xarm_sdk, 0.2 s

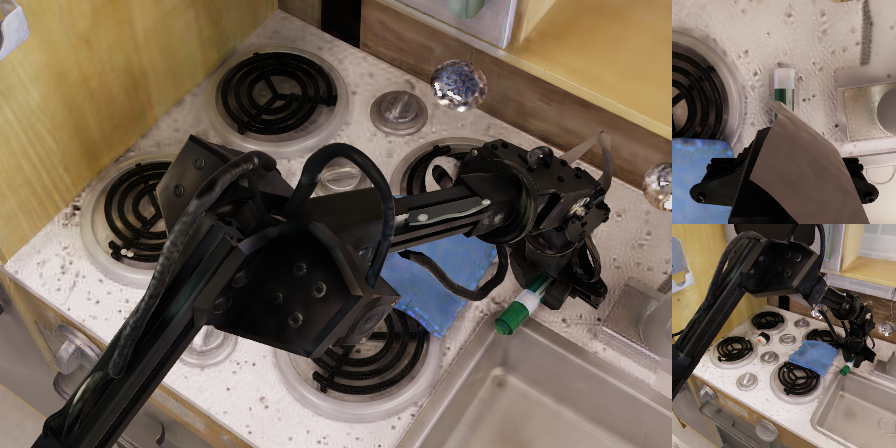R 446 -141 21, 23 -4 -97, -18 -98 0, 16. Camera 31 -206 659, 48 30 -82, 53 -85 0
arm.set_servo_cartesian([445.5, -140.8, 20.9, -179.9, -13.5, -10.5])
arm.set_gripper_position(271)

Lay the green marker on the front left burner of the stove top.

arm.set_servo_cartesian([446.6, -141.3, 23.9, -179.9, -14.2, -11.0])
arm.set_gripper_position(0)
